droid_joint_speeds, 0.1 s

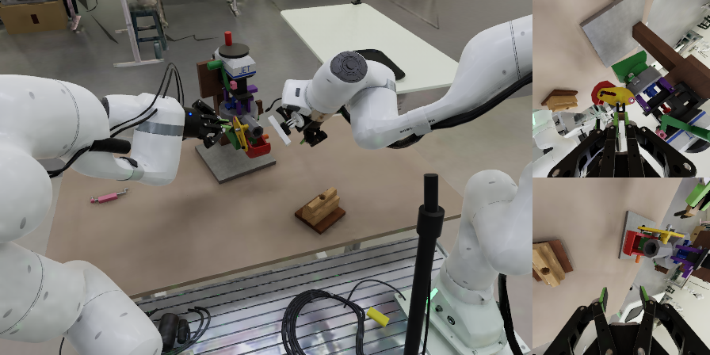R joints 63 -24 -20 -142 -48 140 -38, 423 -93 229, 59 7 -81, 73 39 56, 67. L joints -58 -24 25 -144 -81 160 -37, 470 95 251, 41 -78 -48, 83 10 55, 14. Camera -397 231 834, 72 -21 -66, -28 -96 0

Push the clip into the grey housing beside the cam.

[0.00, 0.00, 0.00, 0.00, 0.00, 0.00, 0.00, 0.23, -0.04, -0.01, -0.02, 0.01, -0.17, 0.05, 0.03, 1.00]
